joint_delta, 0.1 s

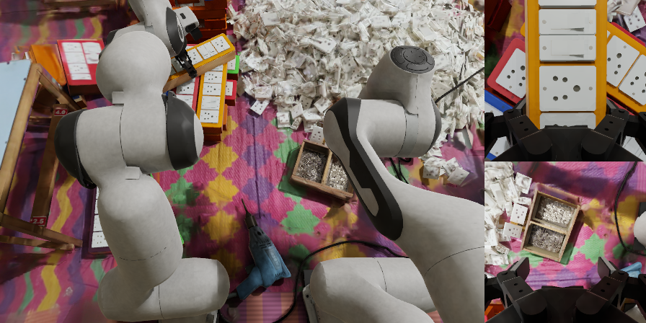R joints -1 -41 -1 -154 1 112 44, 324 -212 299, -2 2 -100, -100 1 2, 85. L joints 4 25 -1 -103 -14 132 28, 671 222 173, 10 -18 -98, -87 -50 0, 79. Camera -29 55 1074, 38 0 -93, -1 -100 0

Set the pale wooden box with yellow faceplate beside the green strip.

L499496500502501494498460
